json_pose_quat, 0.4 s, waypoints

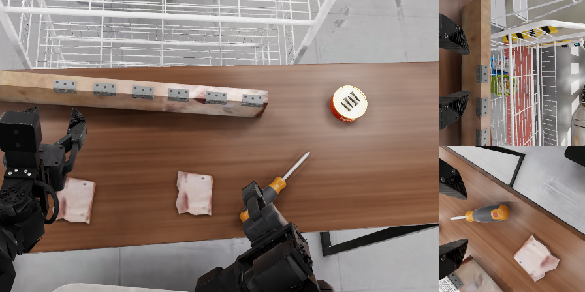R 311 -213 124, 51 -20 -84, 74 60 31, 62. L 481 148 161, 84 -8 -53, -10 -100 0, 56. Camera 154 3 976, 30 -15 -94, -7 -99 14
{"right": {"position": [0.311, -0.213, 0.124], "rotation": [0.285, 0.449, 0.847, 0.031], "gripper": 0.062}, "left": {"position": [0.481, 0.148, 0.161], "rotation": [0.025, 0.873, -0.041, 0.485], "gripper": 0.056}}

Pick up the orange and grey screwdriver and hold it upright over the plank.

{"right": {"position": [0.306, -0.209, 0.114], "rotation": [0.295, 0.410, 0.863, -0.016], "gripper": 0.059}, "left": {"rotation": [0.026, 0.873, -0.040, 0.485]}}
